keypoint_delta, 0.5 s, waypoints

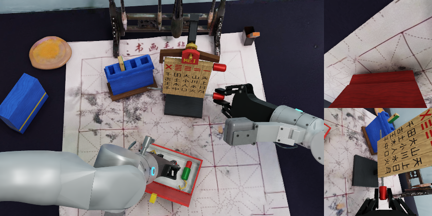R 125 710 350, -66 48 58, 10 -71 70, 15. L 8 744 215, 29 89 35, -88 11 46, 22. Camera 808, 0 91 41, 100 0 0

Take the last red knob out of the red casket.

R500500500502490510499511490 L504510478498490524499500508
